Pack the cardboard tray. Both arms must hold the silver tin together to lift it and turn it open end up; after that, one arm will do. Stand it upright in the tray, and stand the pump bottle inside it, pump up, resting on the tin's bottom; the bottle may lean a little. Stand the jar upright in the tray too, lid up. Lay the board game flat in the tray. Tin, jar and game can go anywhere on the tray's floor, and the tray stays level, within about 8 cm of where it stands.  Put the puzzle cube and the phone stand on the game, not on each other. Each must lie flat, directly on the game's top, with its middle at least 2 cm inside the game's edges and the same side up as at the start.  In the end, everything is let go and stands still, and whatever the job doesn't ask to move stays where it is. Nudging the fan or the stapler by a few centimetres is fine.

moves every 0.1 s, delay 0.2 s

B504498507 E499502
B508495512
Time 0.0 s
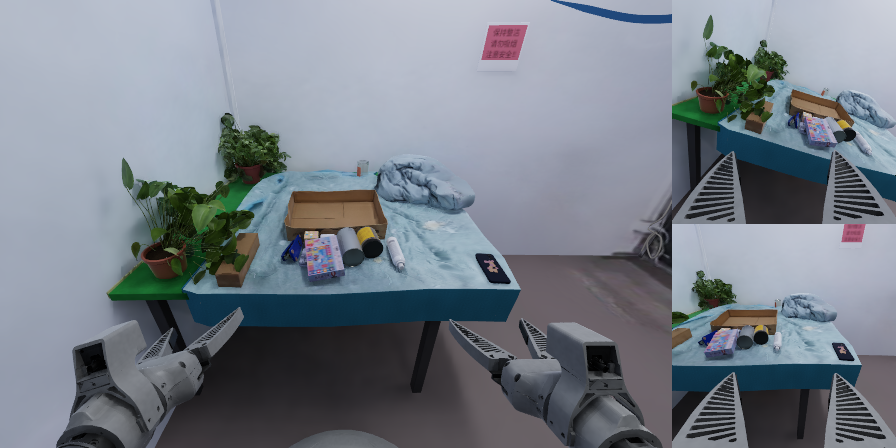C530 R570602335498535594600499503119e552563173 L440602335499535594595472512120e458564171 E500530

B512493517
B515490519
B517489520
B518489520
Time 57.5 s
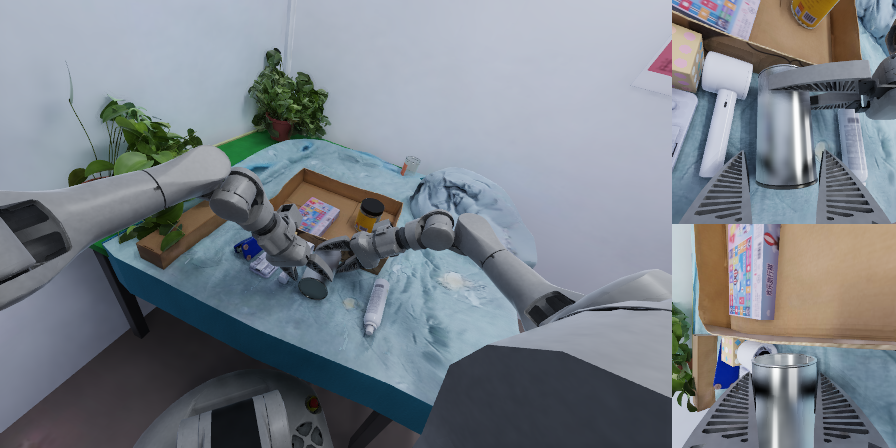C538 R521649391435571526568570479082e593581293 L513647369553583520584453474097e421549292 E476541

L503506501e504495503
L502502504
L502502502
L502503501
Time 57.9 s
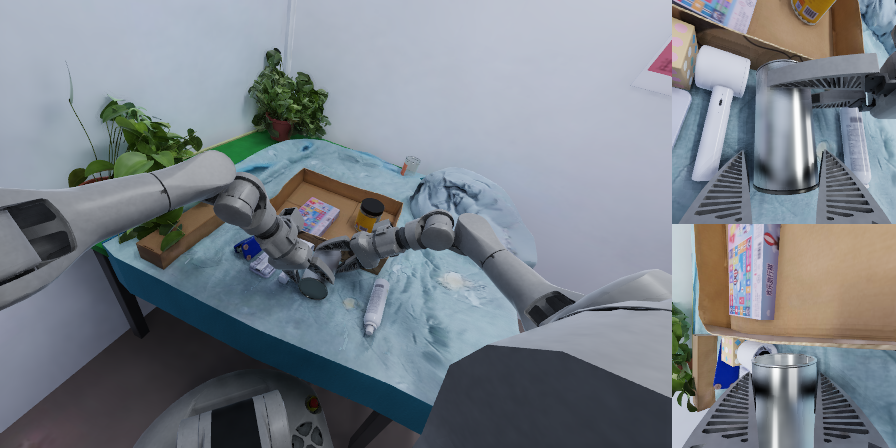C538 R521649391435571526568570479082e593581293 L514649370553583520584453474097e423549293 E476541

L502504502
L501503501500500500492
L500501501500500500492
L499501501500500501484
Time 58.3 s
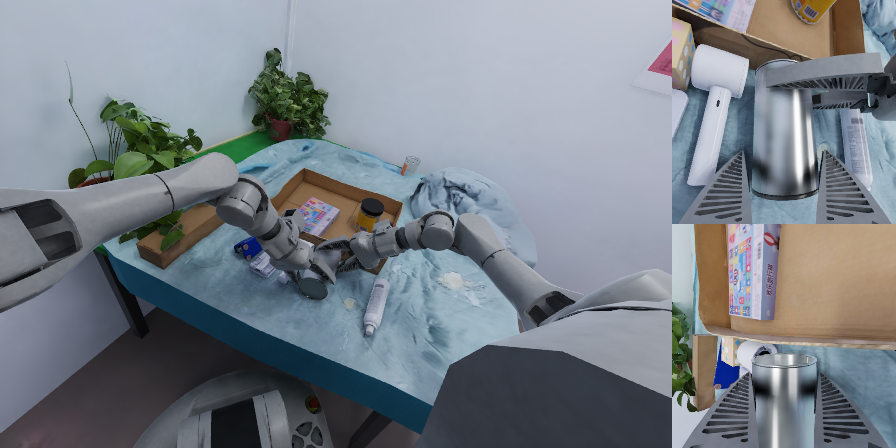C538 R521649391435571526568570479082e593581293 L515650370553583519584452474092e424548294 E476541

L499501501500500501484
L499501500500500501484
L499501500500500501492
L498501500500500501492
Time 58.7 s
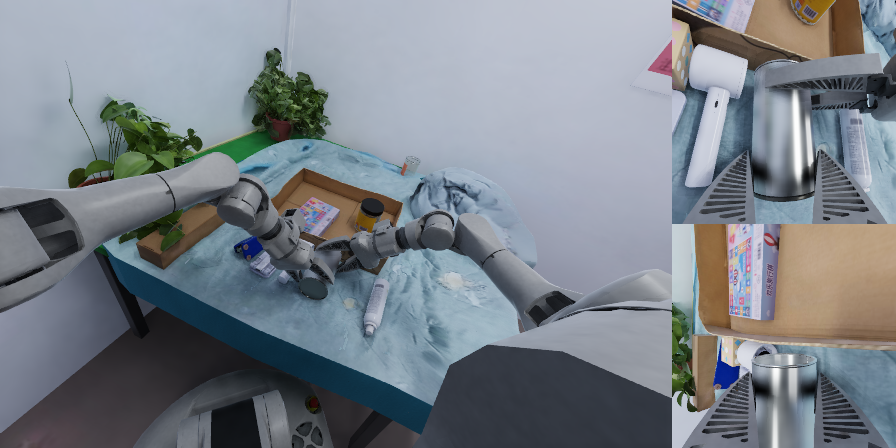C538 R521649391435571526568570479082e593580294 L515649370553583519584452474085e424548294 E476541

L499501500500500501492
hold
hold
hold
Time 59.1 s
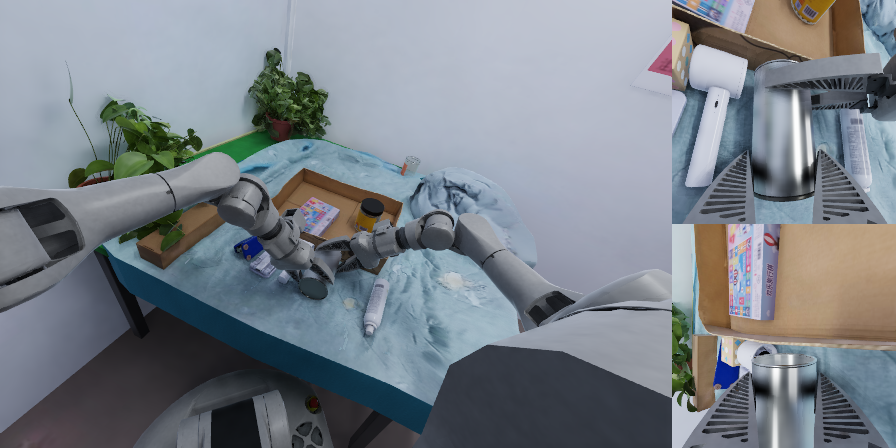C538 R521649391435571526568570479082e594580293 L515649370553583519584453474085e423549293 E476541

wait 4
R498487499505499499490 L498492499505499500490
R497474498509498499490 L497482498509498499490
R494463494514498498490 L495474495514497498490
R492457492517497498490 L494470494517497497490
R490461490518497498490 L492474494518497497490
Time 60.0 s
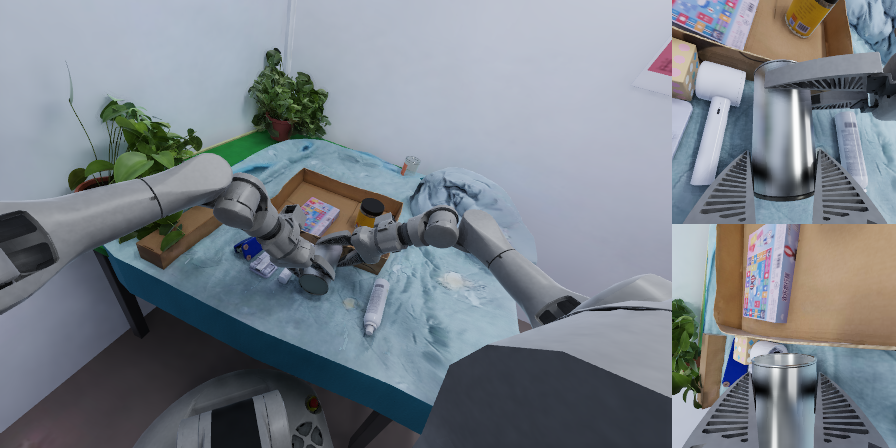C538 R520638392436569533570571490082e597580288 L514642371553579531584456470085e415554287 E476541

R490467490518497498490 L492480495518497497490
R489472492518497498490 L491485497518496497490e478528459
R489474493518497498490 L491487499518496497490e483527459
R489476493518497498490 L492489500518496497490
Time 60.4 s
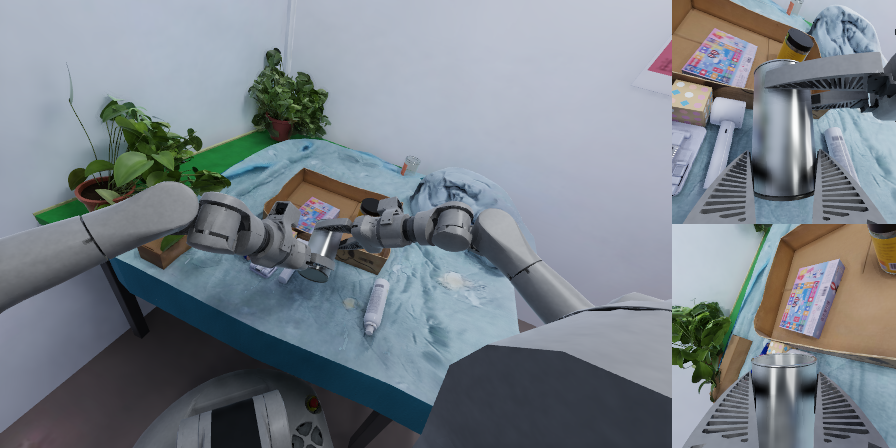C538 R515620390436558550573567515082e602581275 L511631371553564556584463461085e401565271 E476541

R489477494518497498490 L491489501518496497490
R489478493518497498490 L491489502519496497490
R489477493519497498490 L491489503519496497490
R490478493519497498490 L492488504518497497490
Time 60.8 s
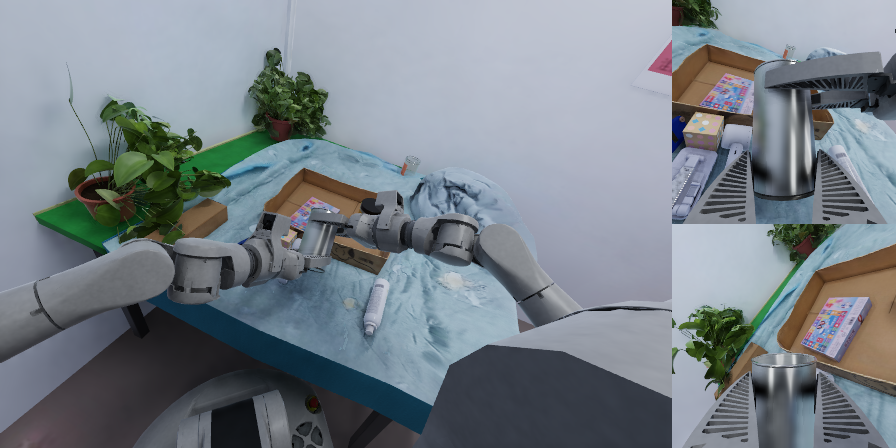C538 R511611389435547560574559533082e602583265 L508626373552547571585471457085e398572260 E476541

R490477493518497499490 L492487504518497496490
R490478493518497499490 L491487505519496496490e509520477
R489478493518497498490 L491487505519496497490e513521480
R490479493519498498490 L492486505519496497490
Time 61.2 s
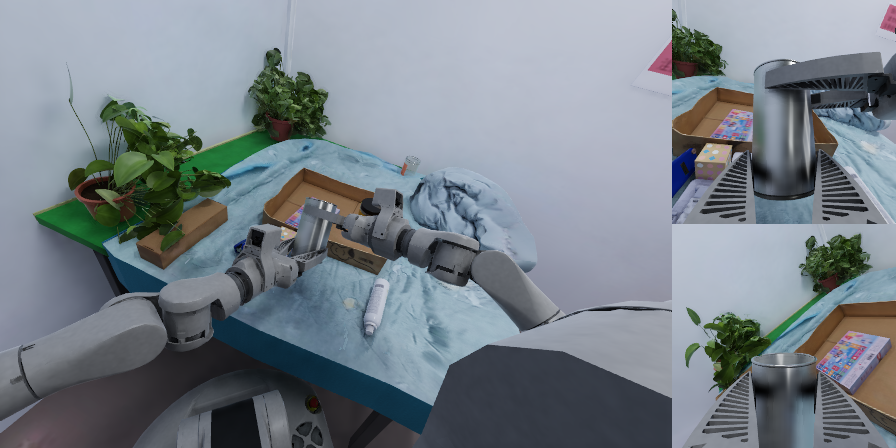C538 R507601387433532568573544552081e601584255 L505620375550523583586480454084e399579251 E476541

R490478493519497499490e494503478 L492485506519497497490
R491479493519497499490 L492484507519497496490
R491478493519497499490 L492483507519497496490
R491479493518497499490 L493483507518496496490
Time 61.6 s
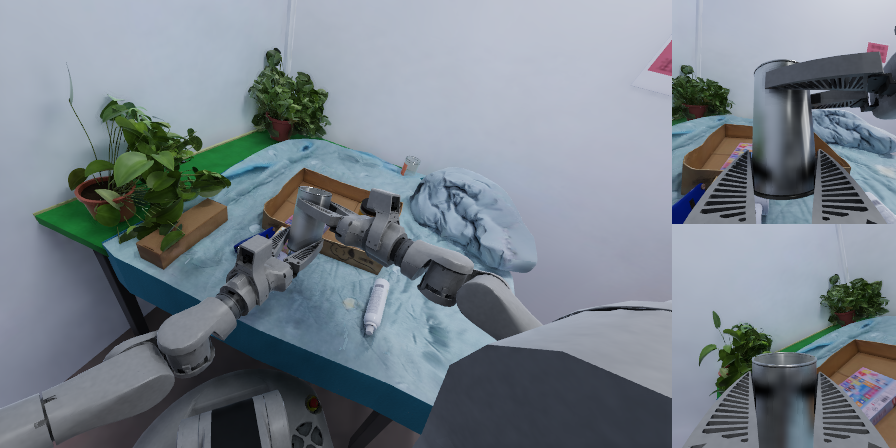C538 R502592385431515571572525565081e600585248 L501614378547498588588490453084e406586247 E476541

R492479493518497499490 L493482508518496497490
R493483495515498499490 L494485507515497497490
R494486496512498500490 L495486506513498497490
R496488498509499500490 L496488505509498498490
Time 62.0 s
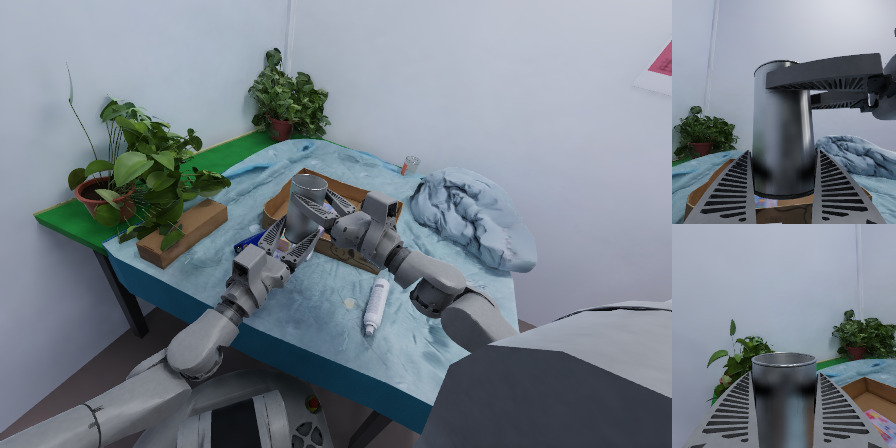C538 R502591386427500569569506573081e603591251 L502613385541475588590497457083e423595254 E476541

R498490498506499500490 L498491504506499499490
R499494499503500500490 L499495503503499500490
R500496499 L499497502
R500498500 L499498501
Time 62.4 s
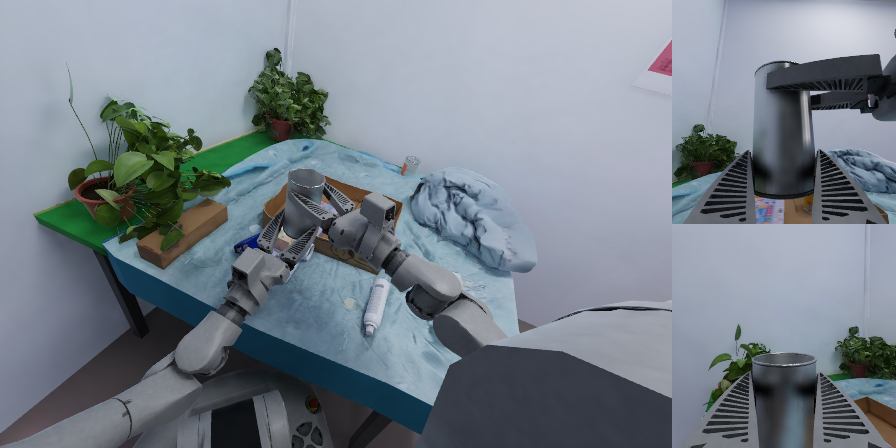C538 R501588385427495568568499574081e602592251 L501610386539466585591500458083e430596259 E476541

R499498500
hold
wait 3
L500500500500500500529
L500500500500500500529
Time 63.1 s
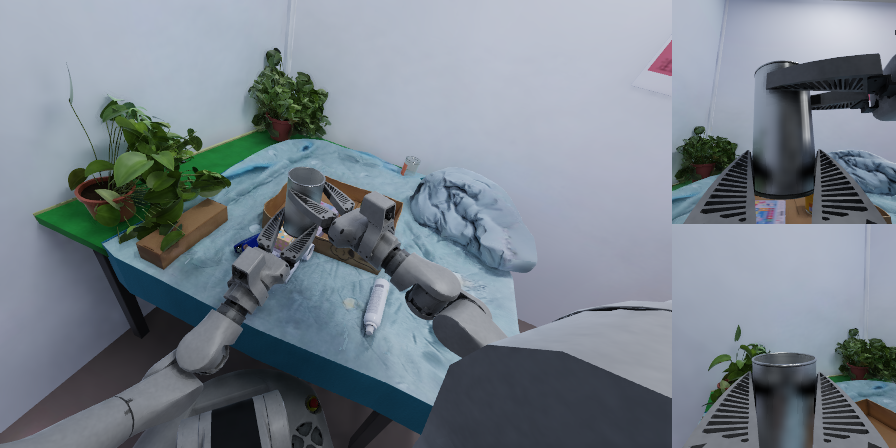C538 R501587385427495568568499573081e602592251 L501610386539466586591500459083e430596259 E476541

L500500500500500500519
hold
hold
hold
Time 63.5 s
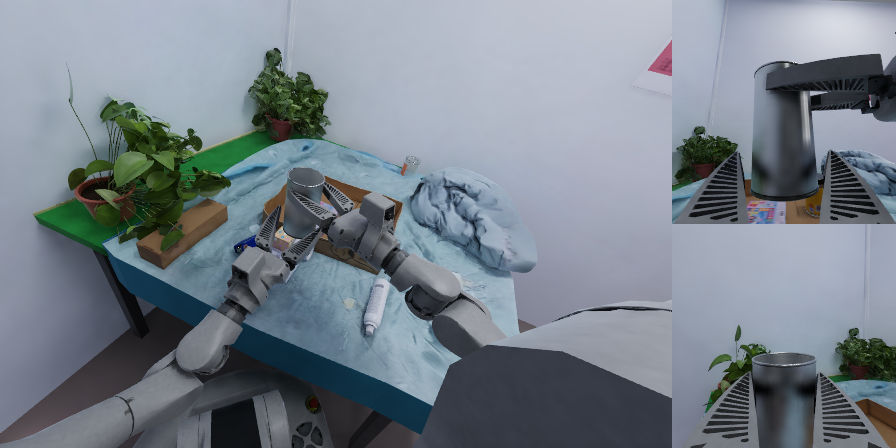C538 R500587385427495568568499573081e602592251 L501610386539466586591500459110e430596259 E476541

hold
R502498503 L499501497
R504497506 L497503494
R512500515499503502490 L495505490
R518504521498505504490 L494506486
R523511523498509505490 L494507485
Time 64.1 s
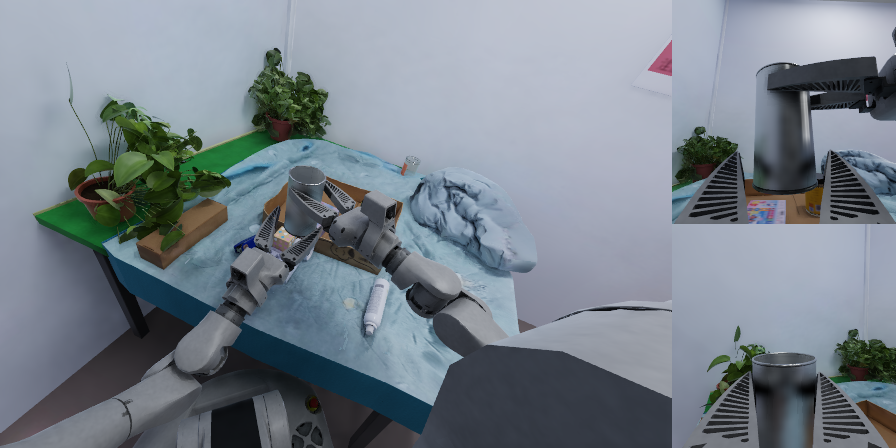C538 R502587388427494568569500573081e601593251 L500610385539466586591500459110e429597258 E476541

R525517521498512507490 L494508485
R524518517498511506490 L495506486
R525517518499512505490 L494506485
R526518520500513505490 L492507484
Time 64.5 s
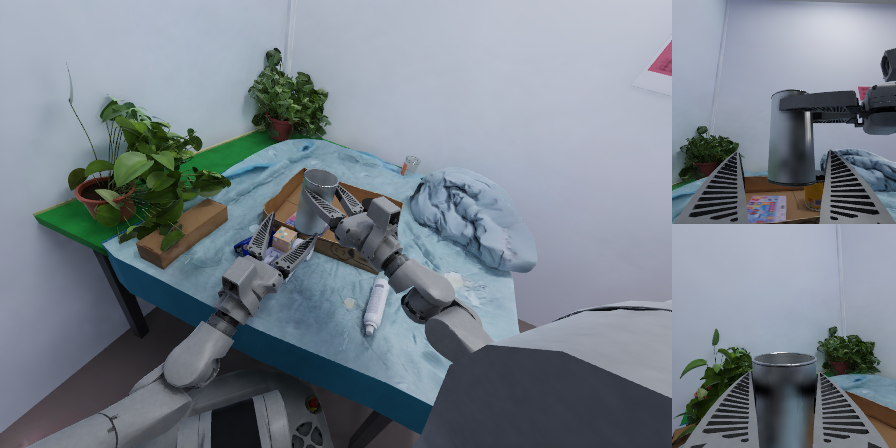C538 R511593396438491578577507563081e595596250 L497612380539466586591500459110e427597254 E476541

R524517520500512505490 L492507485
R524516522503513503490 L491507484499501500500
R524515524506514501490 L489507483
R519511520505511500490 L490506486499501501500
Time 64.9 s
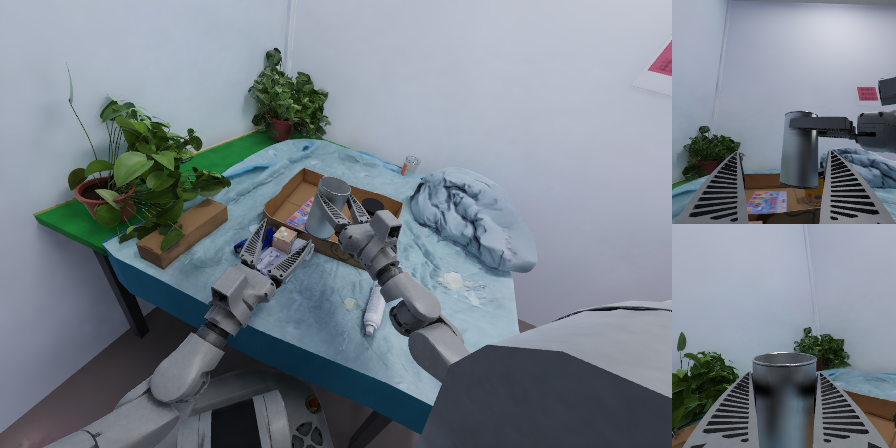C538 R520600403452487587587510549081e587600249 L494614374539466586591500459110e424598250 E476541

R518508520507511498490 L488505486498501501500e486499482
R518509523510513496490e464512519 L485506484497502501500
R519510526512514495490e459512528 L481508483496502501500
R518509526512513494490 L480507483496502502500
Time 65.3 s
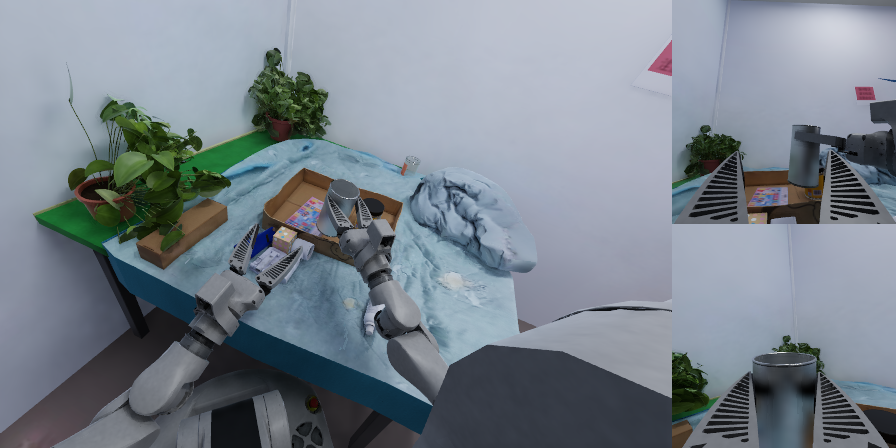C538 R528605411467479592594502534081e575605254 L489615369540468586591500458110e418597245 E476541

R520514524505512495490 L482506485497502502500
R522519522499511497490 L483507486497502502500
R520517516497508498490 L488505489497501501500
R517522509490504501490 L486505488497501501500
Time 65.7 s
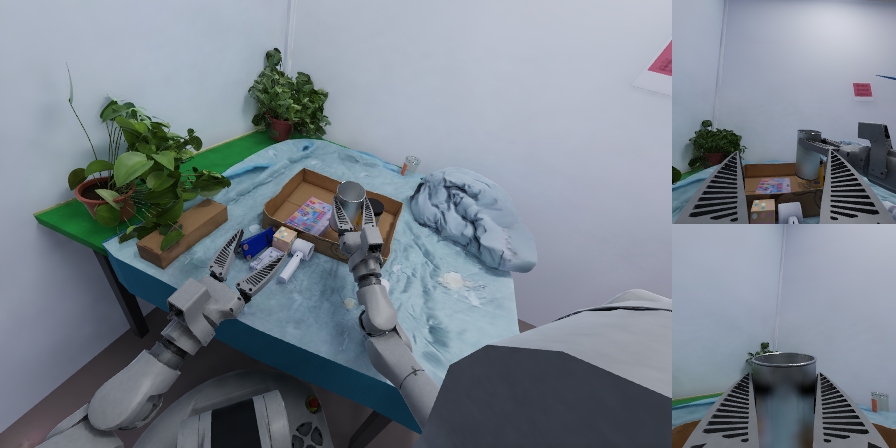C538 R535611420480473594598492518081e565607262 L481616364543472586590501456110e410593239 E476541

R516526504485502503490 L483505487497502501500
R511520500489500502490 L488505490498501502500
R507520499494500501490 L493503493499501501500e494496490
R505520500496500501490 L494503494
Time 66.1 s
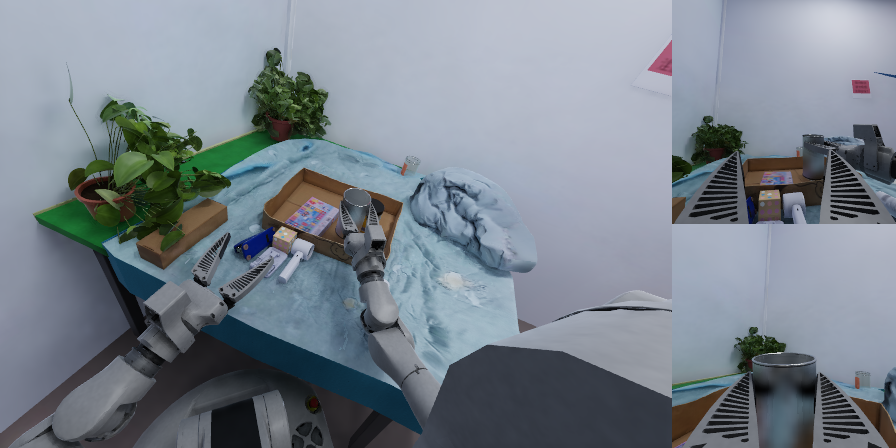C538 R540619422484486598599496516081e565607261 L476617360544475586589501454110e405590235 E476541

R505521500497501501490 L494505494498501500500
R503515500498501501490 L495503495
R502511501 L497502496
R502508501499500501490 L498503496499501501500
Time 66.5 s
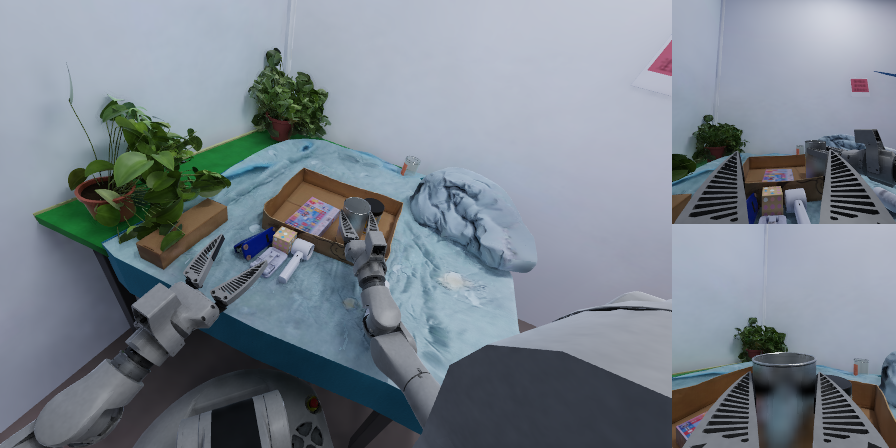C538 R542626422485490598599498515081e566607260 L473617359545476586589501454110e403589233 E476541

R502507501 L498502496
R501506500 L498502497
R501506500499500501490 L498502498
R501506501 L498502497
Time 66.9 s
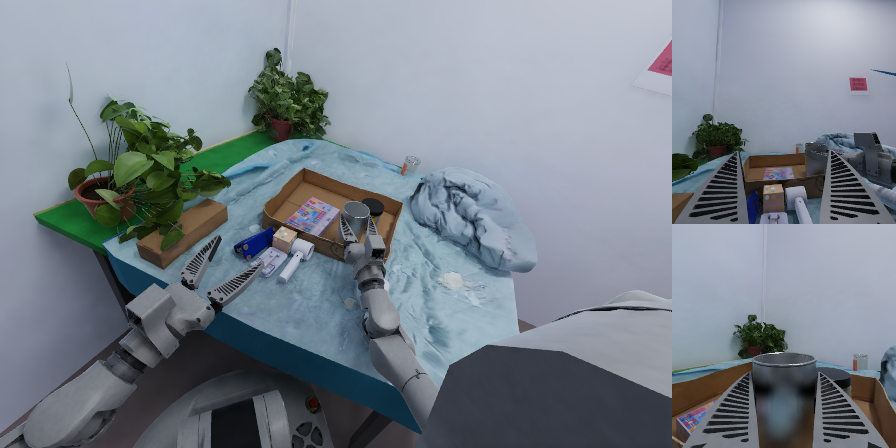C538 R542629422485490598599498515081e565607261 L472617358545476586589501454110e402588232 E476541

R502506501498500501490 L498502497499500500500
R502504501 L499501497
R501503500 L500502499
R502504499 L499502500
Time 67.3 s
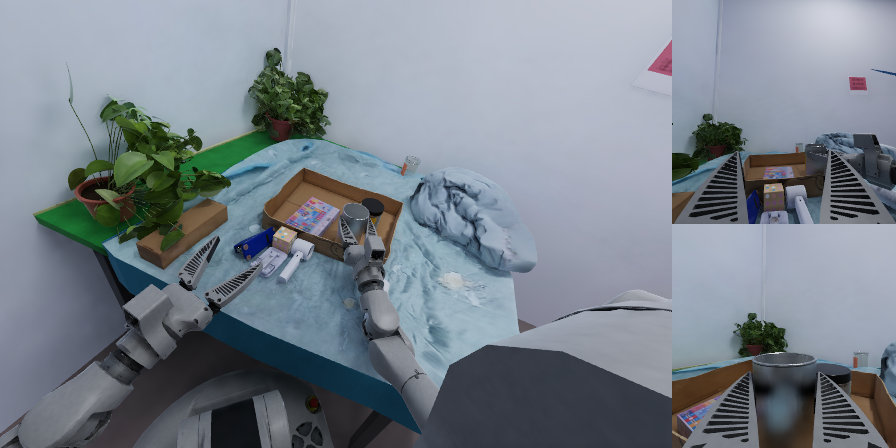C538 R542630423484491598599499516081e565607261 L472617357546477586588501453110e402588232 E476541

R502503500 L499502500
R502503500 L499502500
R501502500 L499502500
hold
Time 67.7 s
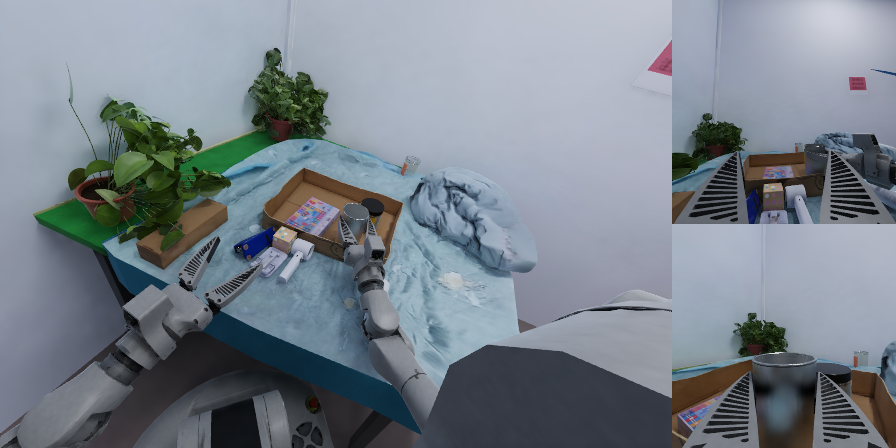C538 R542630423484492598599499516081e565607261 L472617357546477586588501453110e401587232 E476541

hold
hold
hold
R501501500500500500524
R501501500500500500524
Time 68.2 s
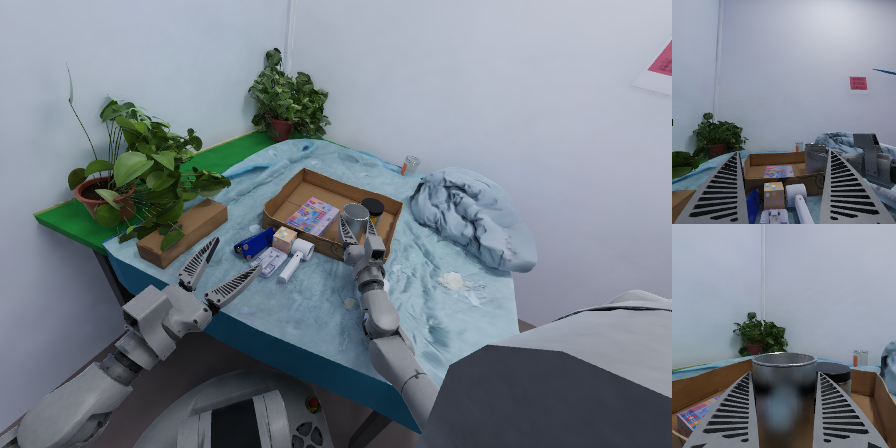C538 R542630423484492598599499516081e565607261 L471618357546477586589501453110e401587232 E476541

R500500500500500500517
hold
hold
hold
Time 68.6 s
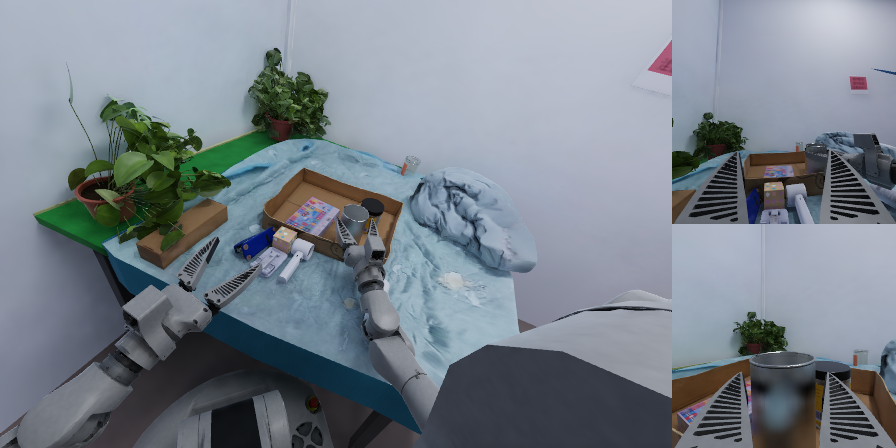C538 R542631422484492598599499516103e565607260 L471618357545477586589501453110e401587232 E476541

hold
R502499487 L496501499500501499500
R504498474 L491503499500502498500
R505497464500497498500 L489504499500503497500
R503496461501493496500 L487503500500503497500
R502496467501492495500 L489502500501503498500
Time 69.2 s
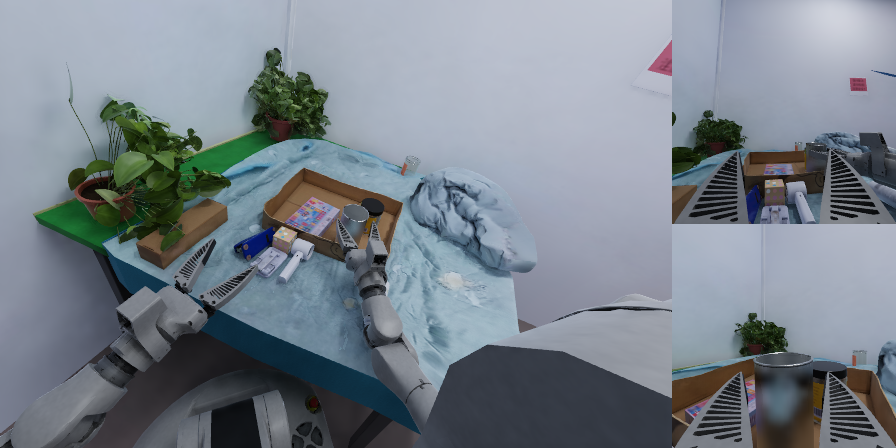C538 R543630415483492598599499517103e569606255 L468620357546477586588497452110e402588233 E476541

R500496477501489493493 L484503498501504498500
R496494483502484492493 L478505497501505496500
R495493485503482491491 L474504493502504497500
R495494486502482490500 L476502490502504498500
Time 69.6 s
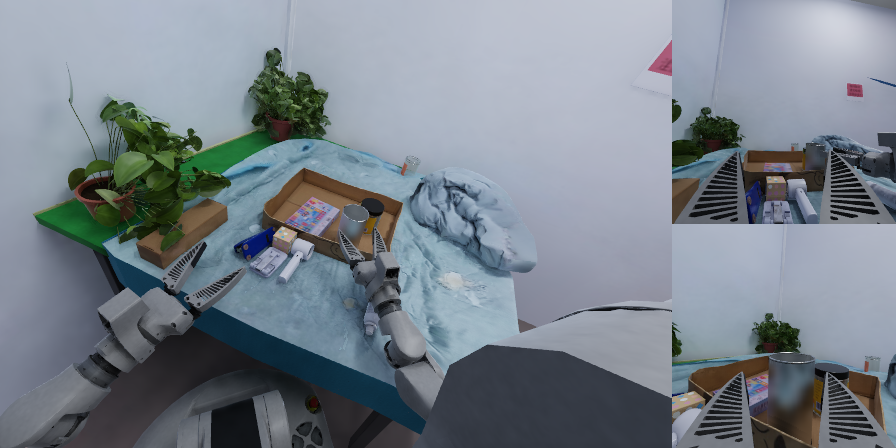C538 R542628405466492594594490533095e579603248 L461622356549475583585493448110e402588235 E476541

R495493487502482490493 L477501485e499500490
R495493487503482490495 L477499483e497499484
R496494487503482490492 L478504478500500501500
R496493488502482490495 L480502477
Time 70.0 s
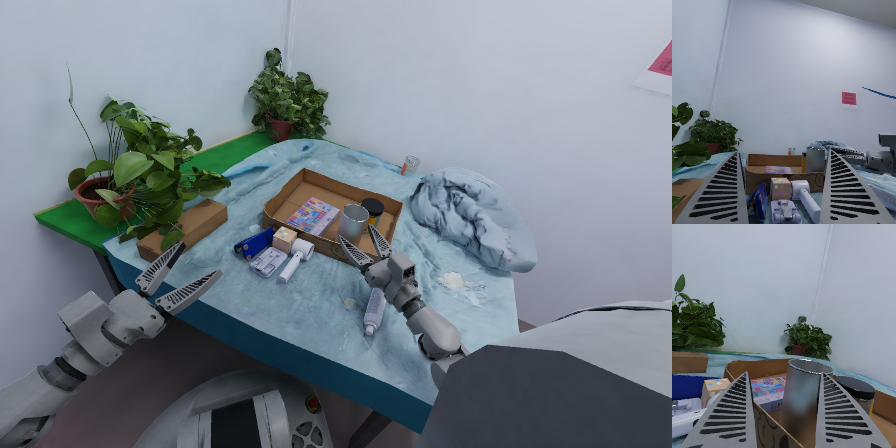C538 R540626399443496582580478555086e592599253 L450622352551472581583492445110e402588234 E476541

R495492488503482490493 L479499477500499503500
R495492487504482489500 L479497477500499504500
R497492488504483489493 L478497477499499504500e488487475
R497492488505483489500 L479497478498500505500e488485473
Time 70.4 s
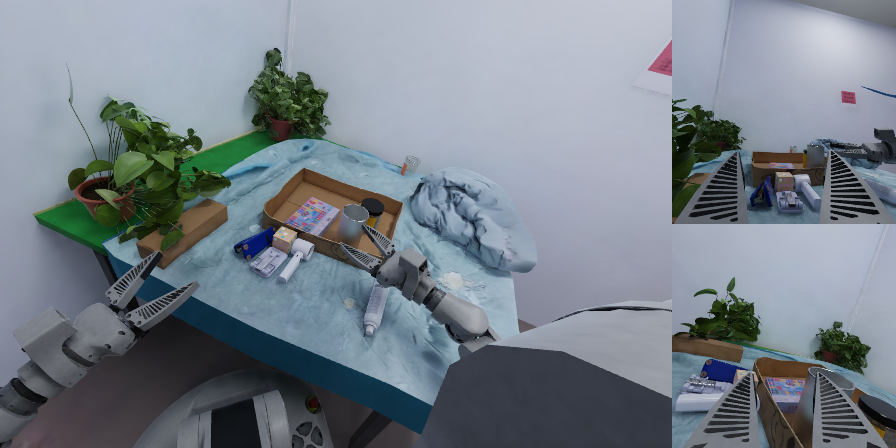C538 R537624393424503565560466573076e601594261 L442622343551473582584494445110e399585227 E476541

R498494487506484488494 L487503477495501505500
R499494487506485488500 L489503480494501506500
R500496485507486487494 L490501487494501506500
R502496485508486487500 L492500492494501506500
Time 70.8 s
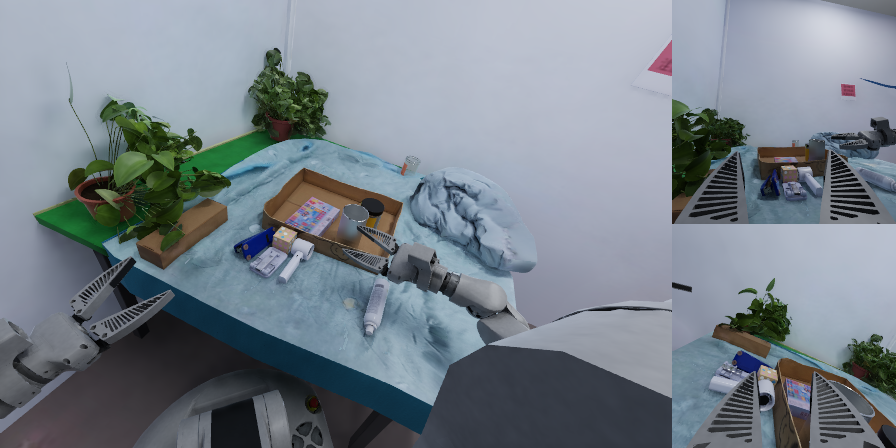C538 R536623387412513546536454581067e606589270 L435621336552480583584498446110e394578219 E476541

R502500483510487486495 L495500495494501505500
R504501483511488485500 L496500495495501505500
R505503481511490485500 L497501496495501504500
R505506478512491485500e509491494 L497501497496501504500
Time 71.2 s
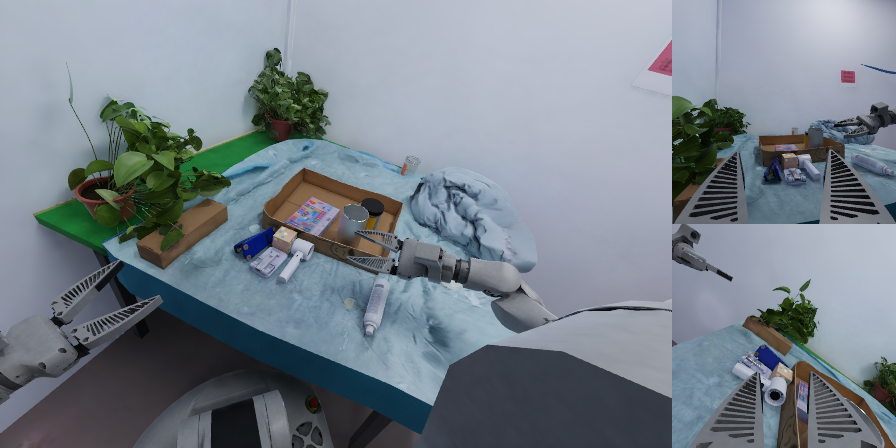C538 R537622380409525533512439579060e611585274 L433621333554490583584499445110e388569216 E476541

R506509476512492486500e507494487 L498501497497501503500
R507509476512493487500 L498500497497501503500
R508511476514495487500 L498500498497501502500
R508512476514496487500 L498500498498501502500e499492493
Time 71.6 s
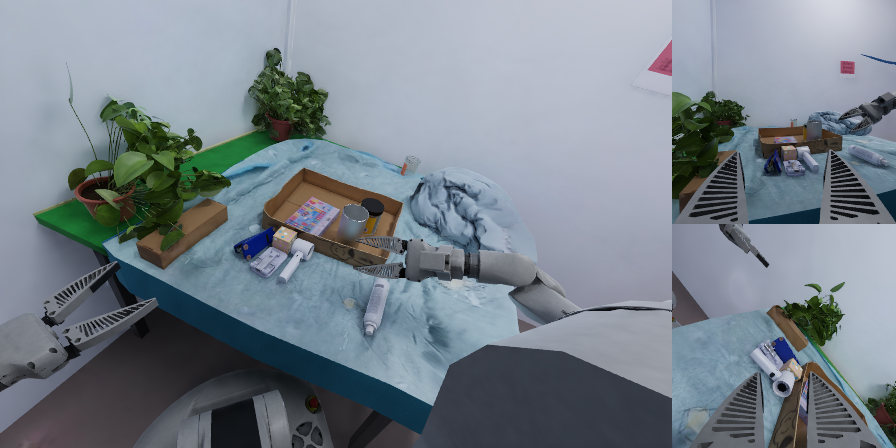C538 R541624373412538529490426567060e614582271 L432621332555496583583499445110e386563214 E476541

R508513474514497488500 Le500496493
R509512475515497488500 L504504495498501501500
R509512475515498488500 L504502497
R509511477515498488500
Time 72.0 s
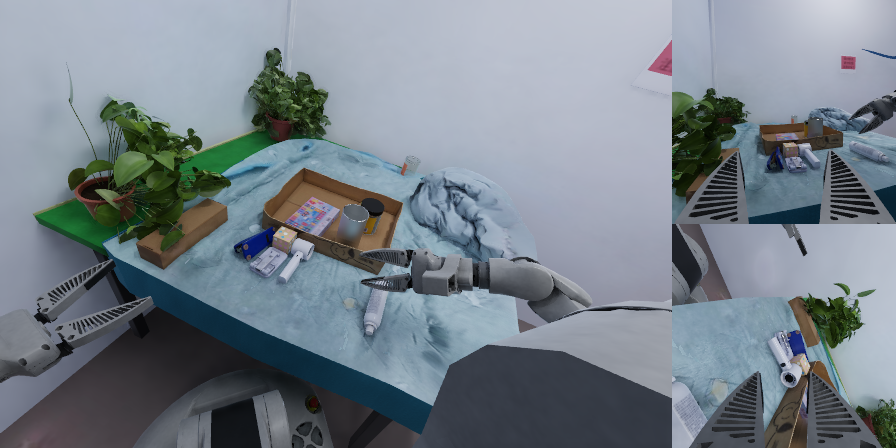C538 R545629365419548535472417548060e613583260 L431621332556499583583500444110e385560213 E476541

R508511477514499488500
R508511477514499488500
R507511477513499487500e480505460 Le502502494
R507511477512499486500e481500458 Le503503493
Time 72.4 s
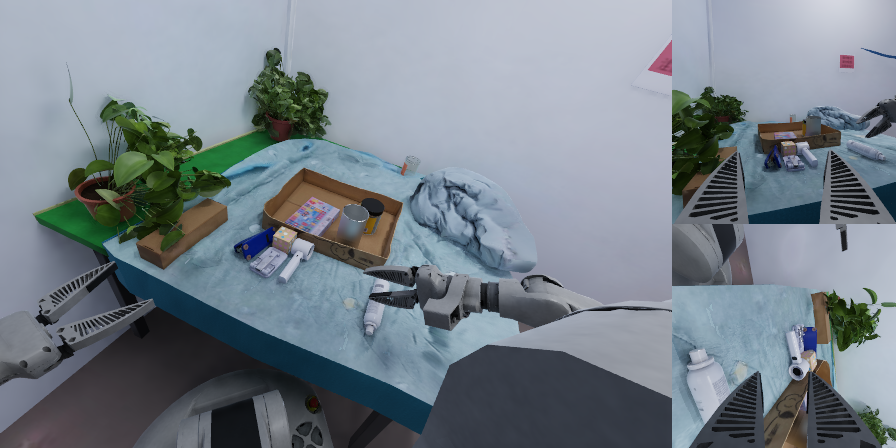C538 R550634357429554544455416530060e606588245 L431621332556500583583500444110e385560213 E476541

R508511478511500484500 L504505496
R507510479510501483500 L502501499
R505509479509502483500e476490455 L499497501
R504508480507503483500e478484454 L499497501
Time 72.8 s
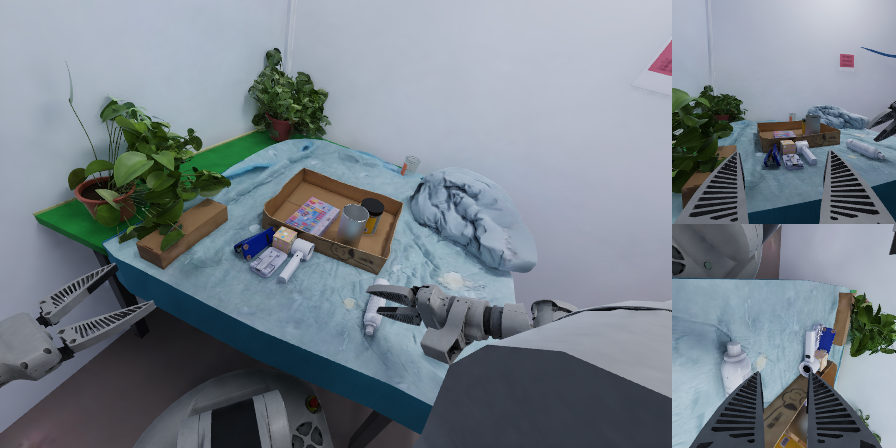C538 R553638350442561553436425516060e597588230 L431622331556500583583499444110e386561211 E476541

R504508482503504482500
R502507484501505481500
R502505487500506481500
R501503490499507482500 Le503503494
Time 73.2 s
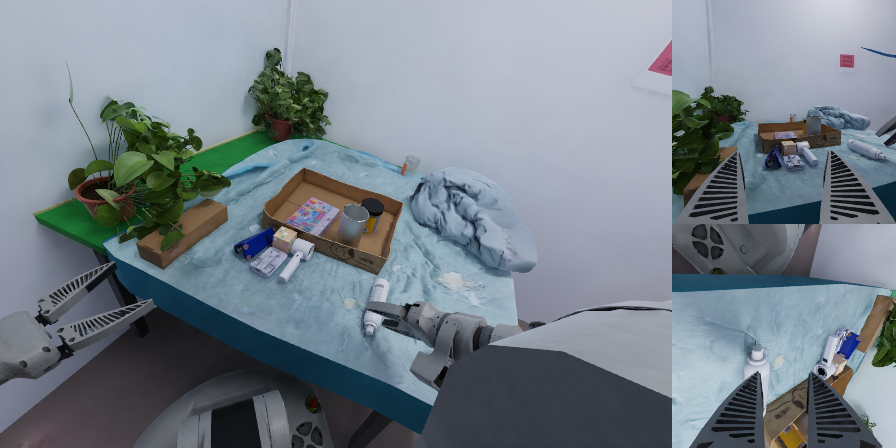C538 R555642343462571559419443515060e587585217 L431621332556500583583500444110e386561211 E476541

R501501495499505489500 Le503504493
R501500497499504490500 L501504498
R502503495499505488500
R500499497500505489500e485501496 L498498502
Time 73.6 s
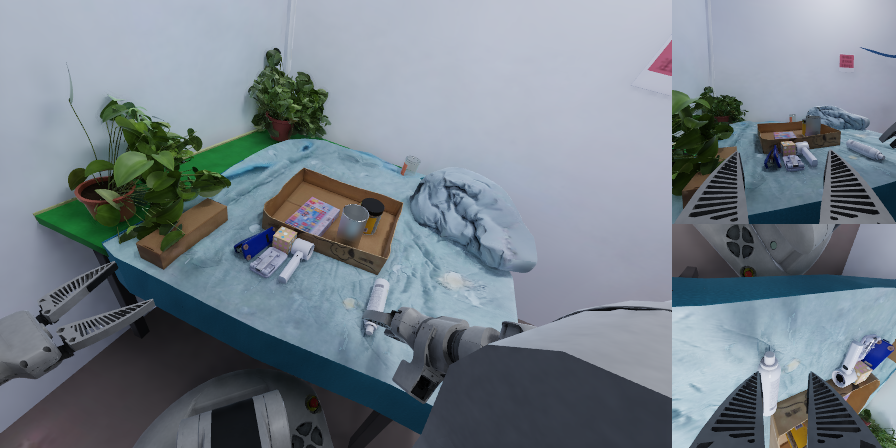C538 R555645339481578559411461522060e578584211 L432622331556500583583500444110e386561210 E476541

R501499499500503494500e495500498 L498498501
R502500499499503494500
R502502497499503492500
R500499499500504491500
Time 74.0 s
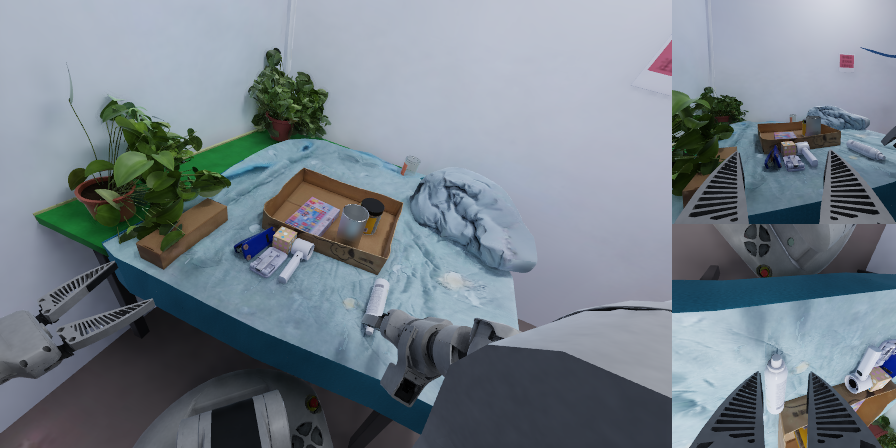C538 R555645337493581559408472527060e573585210 L431621332556500583583500444110e386561209 E476541

R501500498499504491500 Le503504494
R500498501500503495500 Le503504494
R500498503 L502504497
R501499502
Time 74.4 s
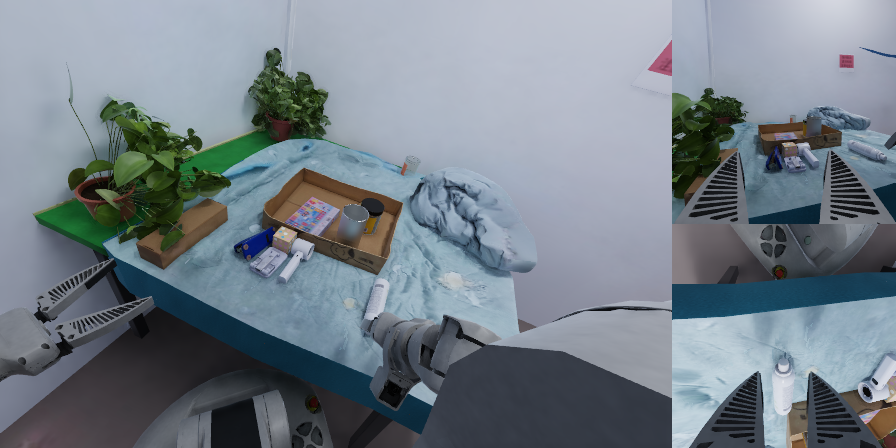C538 R554646336504582558407482532060e569586210 L431621332556500583583500444110e387562209 E476541

R501499501 L498497502
L498497502
hold
hold
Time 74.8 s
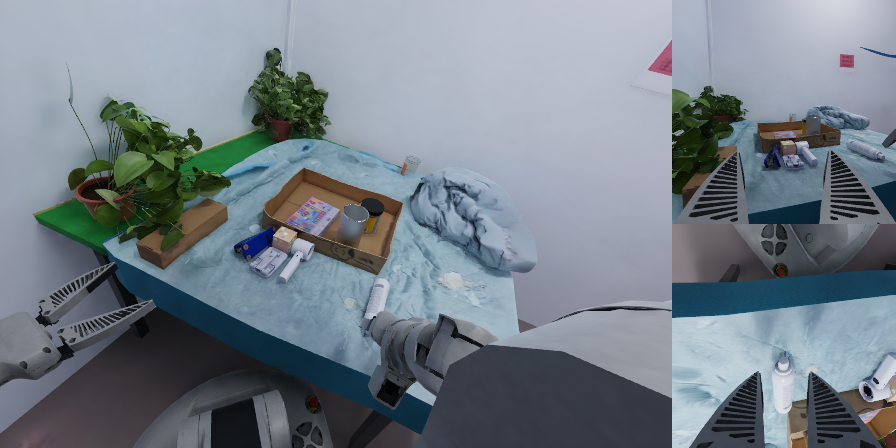C538 R555646336505581558407482532060e568586210 L431621332556500583583500444110e387562208 E476541

hold
hold
hold
R501508506
